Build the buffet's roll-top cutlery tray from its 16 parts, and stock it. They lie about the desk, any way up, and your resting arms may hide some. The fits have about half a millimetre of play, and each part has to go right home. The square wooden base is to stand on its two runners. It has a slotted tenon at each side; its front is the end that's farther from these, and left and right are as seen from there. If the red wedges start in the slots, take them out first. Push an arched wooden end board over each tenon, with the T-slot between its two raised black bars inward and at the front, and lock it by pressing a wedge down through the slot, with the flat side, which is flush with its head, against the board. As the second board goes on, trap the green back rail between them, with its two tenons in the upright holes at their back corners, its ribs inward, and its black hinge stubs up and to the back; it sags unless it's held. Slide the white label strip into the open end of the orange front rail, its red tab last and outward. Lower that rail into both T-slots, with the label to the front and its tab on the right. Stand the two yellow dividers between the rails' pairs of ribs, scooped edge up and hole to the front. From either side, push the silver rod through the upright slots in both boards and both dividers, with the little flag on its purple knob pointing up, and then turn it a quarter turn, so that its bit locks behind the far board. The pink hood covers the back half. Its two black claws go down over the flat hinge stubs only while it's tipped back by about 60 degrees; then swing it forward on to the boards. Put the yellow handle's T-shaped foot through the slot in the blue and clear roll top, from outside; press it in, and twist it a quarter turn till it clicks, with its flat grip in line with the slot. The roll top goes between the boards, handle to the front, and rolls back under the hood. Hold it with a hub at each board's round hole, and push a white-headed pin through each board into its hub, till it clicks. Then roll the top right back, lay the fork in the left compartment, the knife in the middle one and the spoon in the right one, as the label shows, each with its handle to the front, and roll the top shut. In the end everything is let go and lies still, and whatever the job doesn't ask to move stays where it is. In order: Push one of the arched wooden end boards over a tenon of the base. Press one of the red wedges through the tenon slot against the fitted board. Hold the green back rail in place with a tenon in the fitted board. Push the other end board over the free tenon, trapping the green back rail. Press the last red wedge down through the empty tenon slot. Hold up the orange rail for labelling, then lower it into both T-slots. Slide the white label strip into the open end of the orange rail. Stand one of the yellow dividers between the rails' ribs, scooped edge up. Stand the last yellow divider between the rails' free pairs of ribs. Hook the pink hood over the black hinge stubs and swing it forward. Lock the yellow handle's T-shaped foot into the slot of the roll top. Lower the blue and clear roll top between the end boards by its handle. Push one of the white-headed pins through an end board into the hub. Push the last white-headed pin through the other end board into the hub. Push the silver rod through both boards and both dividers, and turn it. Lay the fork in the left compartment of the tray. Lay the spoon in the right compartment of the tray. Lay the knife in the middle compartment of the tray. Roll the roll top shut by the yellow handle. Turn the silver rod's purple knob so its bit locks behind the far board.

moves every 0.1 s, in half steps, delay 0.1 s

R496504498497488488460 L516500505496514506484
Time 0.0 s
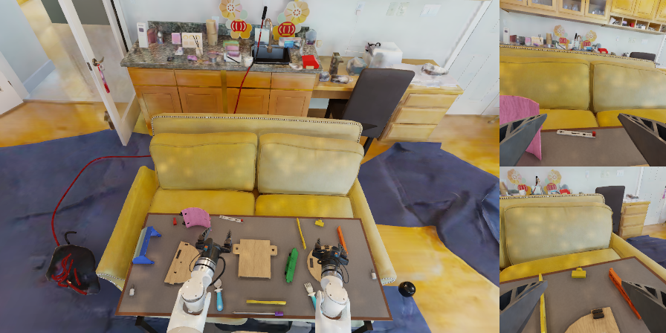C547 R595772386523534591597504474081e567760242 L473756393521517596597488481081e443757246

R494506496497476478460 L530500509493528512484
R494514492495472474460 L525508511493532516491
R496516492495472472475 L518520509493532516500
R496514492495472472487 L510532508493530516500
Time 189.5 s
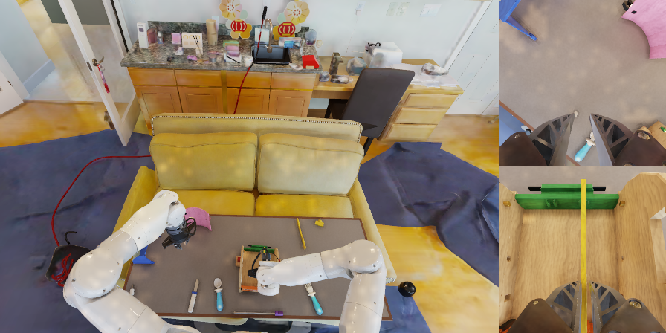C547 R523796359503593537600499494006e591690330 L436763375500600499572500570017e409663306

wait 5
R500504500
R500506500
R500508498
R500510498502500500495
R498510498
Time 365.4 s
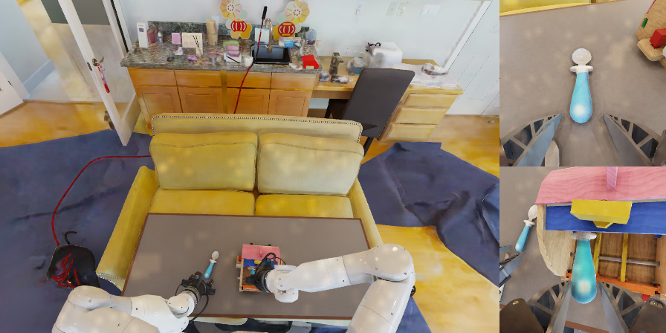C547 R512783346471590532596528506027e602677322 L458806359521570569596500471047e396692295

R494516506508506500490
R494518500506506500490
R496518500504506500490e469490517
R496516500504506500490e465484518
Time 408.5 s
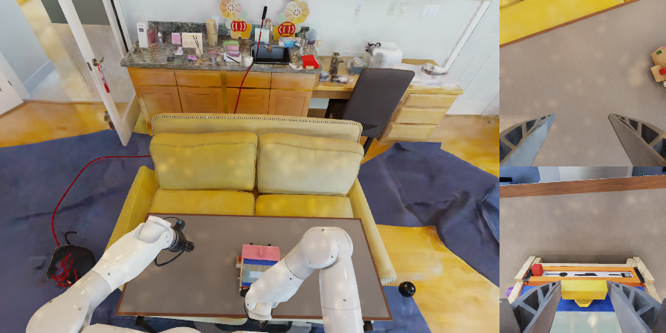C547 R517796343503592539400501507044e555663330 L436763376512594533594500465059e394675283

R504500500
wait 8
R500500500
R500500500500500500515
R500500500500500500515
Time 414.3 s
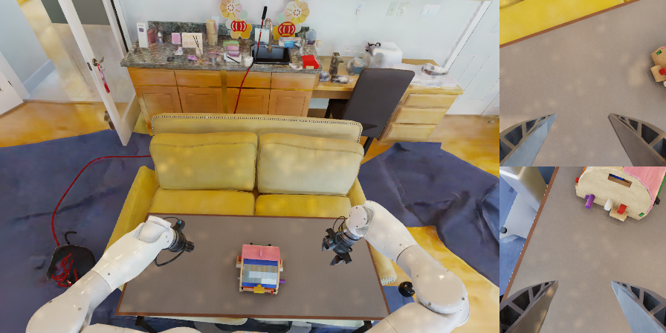C547 R588763365476597491467501594057e618665299 L436763376512594533594500465059e394675283

R496498506
R496496506
R496496506
R496498506
R496498506
R496496506
R496496506
R496496506
R496496506
R496496506
R498498506
R498498504
hold
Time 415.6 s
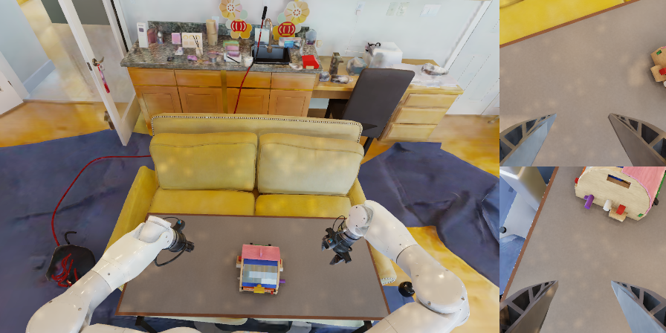C547 R588763365476597491467501594057e618665299 L436763376512594533594500465059e394675283

hold
R478520493502508510469
R457538484503514520469
R463538478499512518481
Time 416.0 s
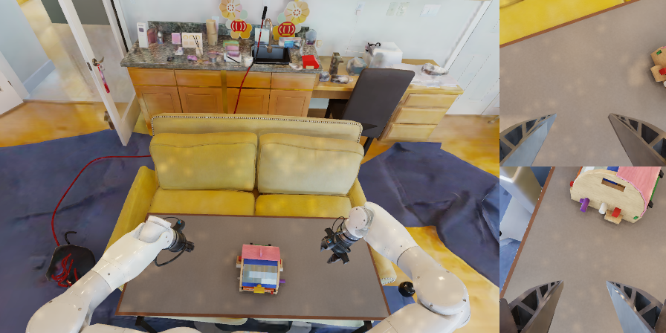C547 R585765365471595494470497595038e619666298 L436763376512594533594500465059e394675283

R463538478499512518500
R453542480501514522500
R455546474499514522500
R455546474499514522500
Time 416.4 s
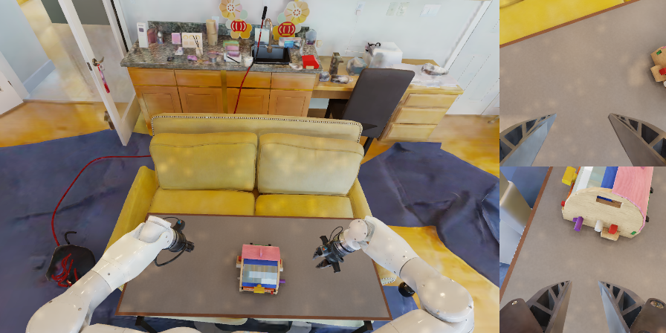C547 R576773361457590497480493598027e623672294 L436763376512594533594500465059e394675283

R451548474501516522500
R453546474501516522500
R453546474499514522500
R453546476499514522500
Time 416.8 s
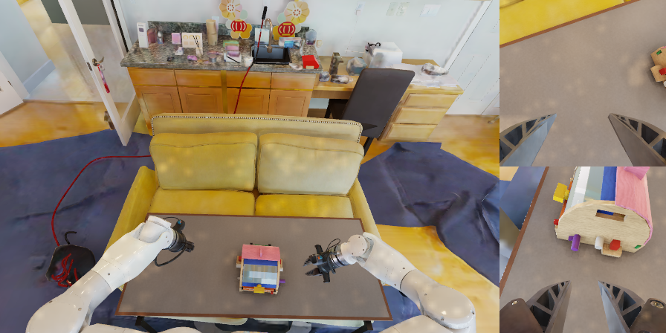C547 R566782357443582504492490599027e626678291 L436763376512594533594500465059e394675283

R457544476499514520500
R475528483499508512500
R479524489498506508500
R476522495500506508500
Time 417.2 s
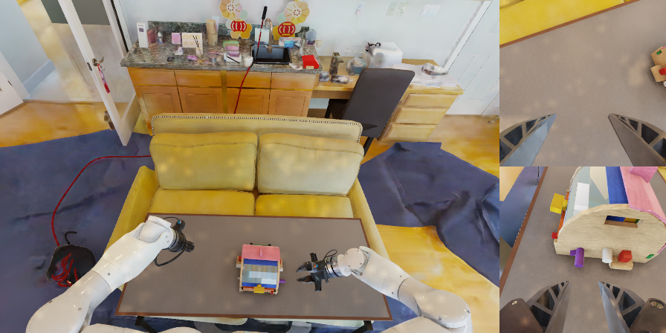C547 R559789354435575509501489599027e627683291 L436763376512594533594500465059e394675283

R476524493500504506500
R480518495500502504500
R484514497500502504500
R486512497500502504500e491494518
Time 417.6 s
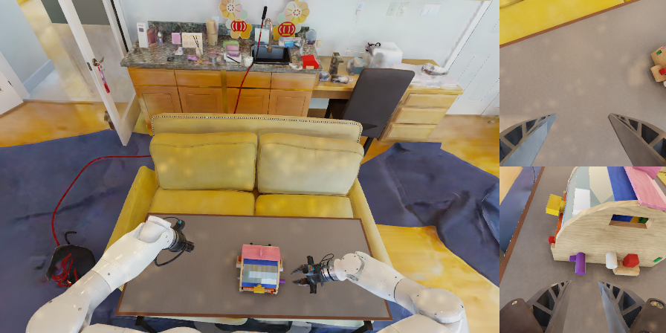C547 R555793353432572511504489599027e627685293 L436763376512594533594500465059e394675283

R488512497500502504500e489490521
R492512498
R492510498500504502500
R492510498
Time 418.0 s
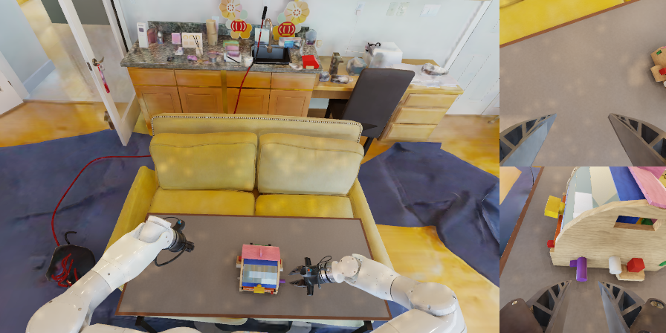C547 R552795353430571512506489599027e625684296 L436763376512594533594500465059e394675283

R496506496e495496512
Re494494510
hold
hold
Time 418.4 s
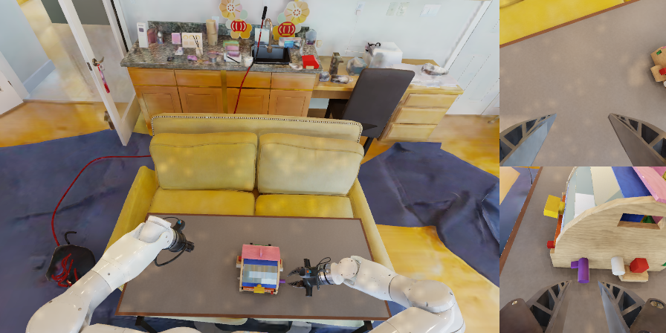C547 R551796352430570512507489599027e624684298 L436763376512594533594500465059e394675283

hold
R486514505
R476524507
R474526503
R480522505e476500539
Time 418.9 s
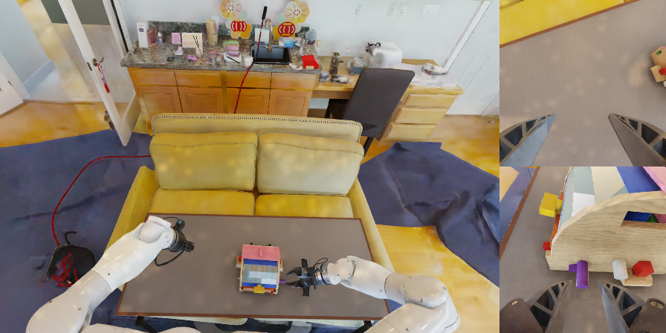C547 R548799353430570513507489599027e622684301 L436763376512594533594500465059e394675283

R484518503e474494537
R492516500
R492512502
R494510498
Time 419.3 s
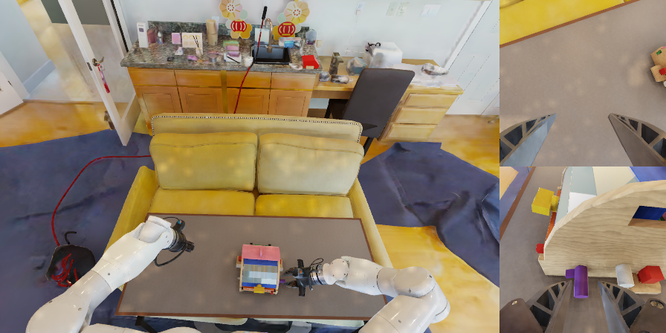C547 R545802354430570513507489599027e618684307 L436763376512594533594500465059e394675283

R492508500e481494523
R490510502e475492529
R496508502
R500506500
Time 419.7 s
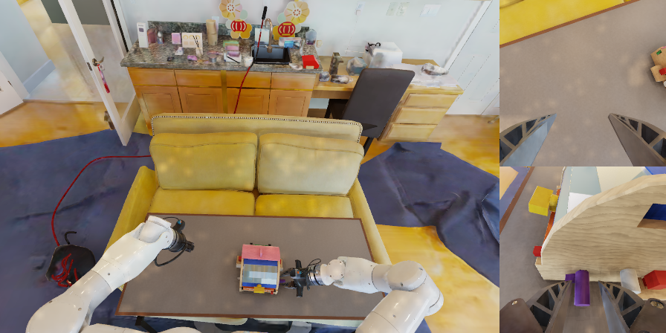C547 R543804354430570513507489599027e615684311 L436763376512594533594500465059e394675283

R498506500
R498504498498500500473e487496513
R500502500498500502473e489496513
R504502502500500500485
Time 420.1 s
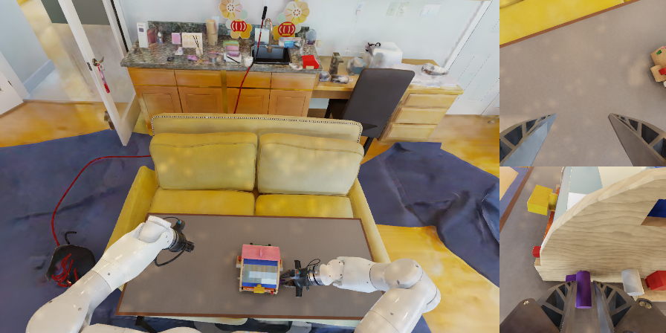C547 R542804354430570512507490599016e614683312 L436763376512594533594500465059e394675283

R502502502500500500485
R502502502500500500485
R502502500488500501490
R502502500474500501490
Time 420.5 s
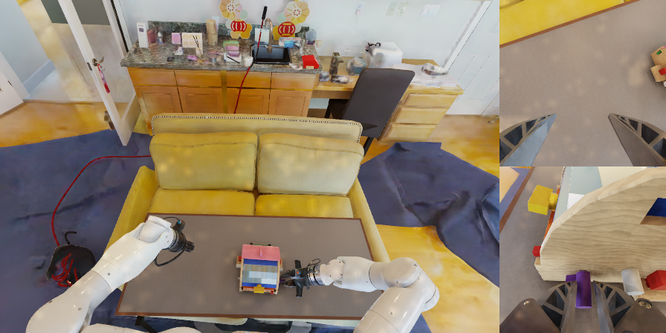C547 R543804354429570511507492599016e613683313 L436763376512594533594500465059e394675283

R502502502470500501490
R502502502470500501490
R502502502468500501490e462512536
R502502502468498501490e458516536
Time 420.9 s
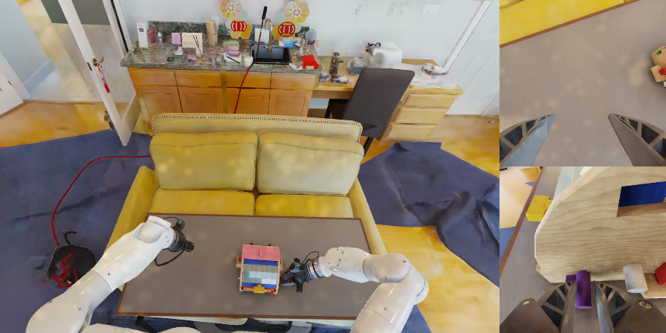C547 R542804354428569495507514599016e609686318 L436763376512594533594500465059e394675283

R504504502470498501490
R502504502470500501490
R502502502482500501490
hold
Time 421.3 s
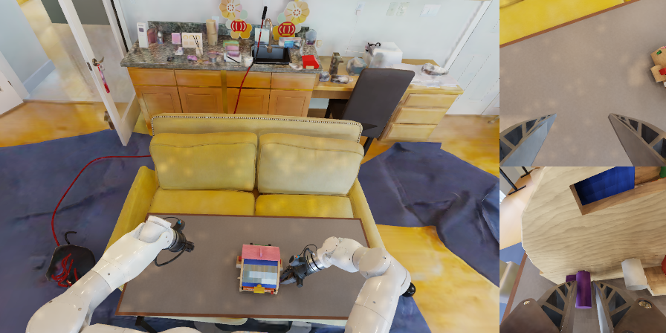C547 R542804354427566480506535593016e602690323 L436763376512594533594500465059e394675283

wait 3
R500500502
R498500502
R498500502500500498514
R498500502500500500513e490492506
R498498502502500500510
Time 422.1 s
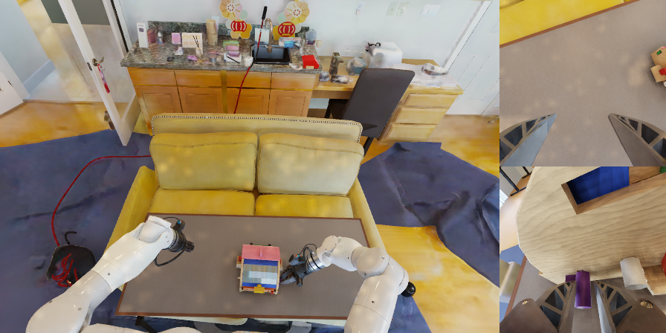C547 R542804354427566480506536593022e601691324 L436763376512594533594500465059e394675283

hold
hold
hold
R508492500
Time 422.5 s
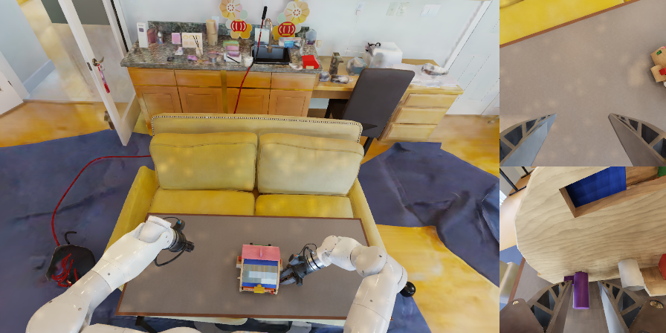C547 R542804354428566480507536593027e600690324 L436763376512594533594500465059e394675283

R516484503
R534470508
R547460512
R561442521500500500518e513466487
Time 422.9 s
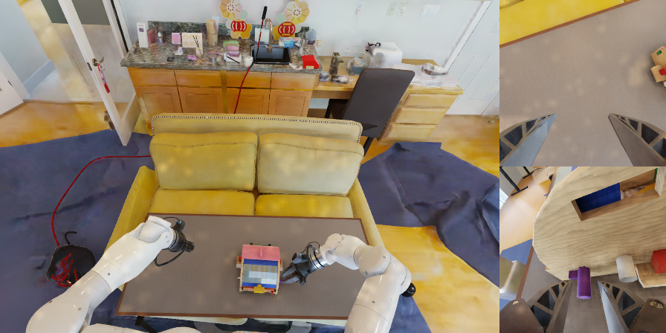C547 R547800355427566479506536593027e602688323 L436763376512594533594500465059e394675283

R569430521500500500518e515462485
R575424525502502498525
R573422523500502500517
R543452516500502500509
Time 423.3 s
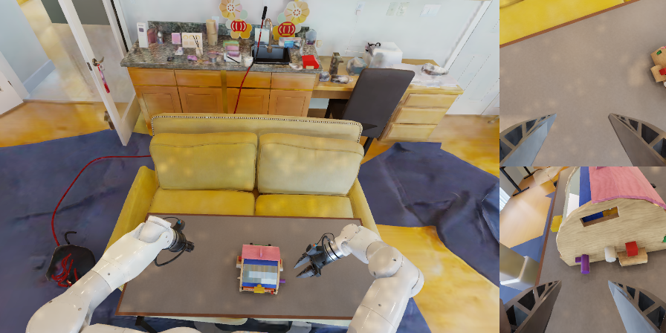C547 R560786358428566479506536593054e605681320 L436763376512594533594500465059e394675283

R514486509
hold
hold
hold
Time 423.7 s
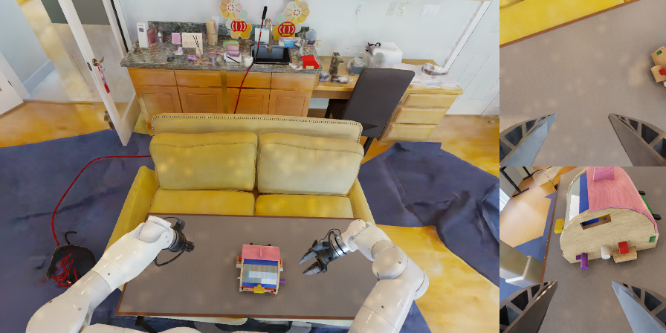C547 R564782360428566480507536593059e607679318 L436763376512594533594500465059e394675283

hold
hold
hold
hold
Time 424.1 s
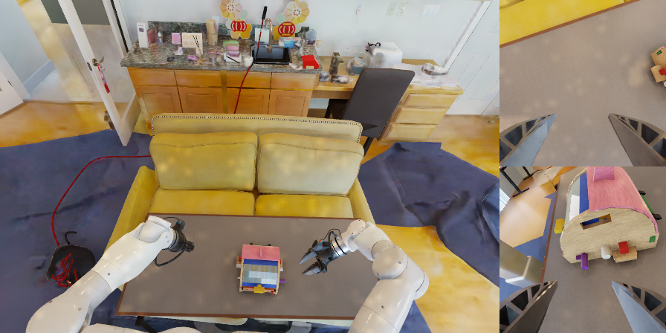C547 R564782360428566480507536593059e607679318 L436763376512594533594500465059e394675283

hold
hold
hold
hold
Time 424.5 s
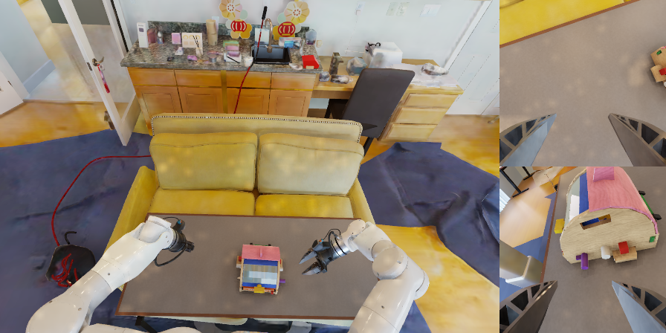C547 R564782360428566480507536593059e607679318 L436763376512594533594500465059e394675283

hold
hold
hold
hold
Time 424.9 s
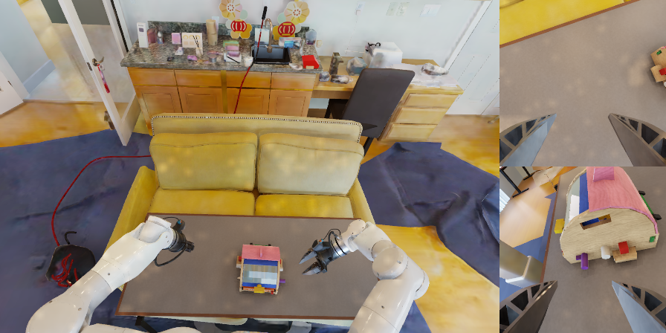C547 R564782360428566480507536593059e607679318 L436763376512594533594500465059e394675283

done
